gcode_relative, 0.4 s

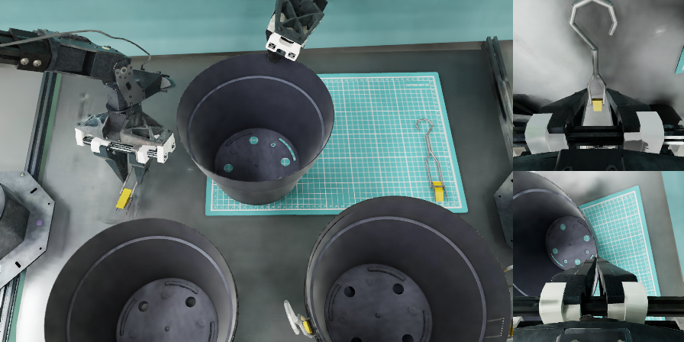R 230 -7 176, -10 38 -92, 94 -26 -21, 1. L 82 239 48, -41 6 -91, -27 -96 7, 23. Camera -275 16 767, 45 1 -89, -1 -100 -2

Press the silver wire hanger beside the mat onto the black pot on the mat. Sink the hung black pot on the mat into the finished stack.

T1 G91 G1 X0.0 Y0.0 Z0.0 A0.0 B0.0 C0.0 S0.0
T2 G91 G1 X-6.5 Y-12.5 Z47.0 A-12.0 B-11.2 C-1.7 S0.0
